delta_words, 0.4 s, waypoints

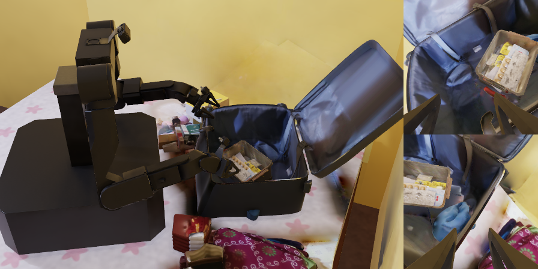R 117 1040 1293, 75 54 38, 56 -22 -80, 40. L 58 1037 1705, 86 48 -19, -37 32 -87, 68. Camera 1318, 0 56 83, 100 0 0

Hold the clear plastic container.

R right 34 down 35 away 40 tipnear 5 ccw 3 tipleft 25 open 1 L right 44 down 33 near 45 tipaway 7 cw 16 tipleft 18 open 2
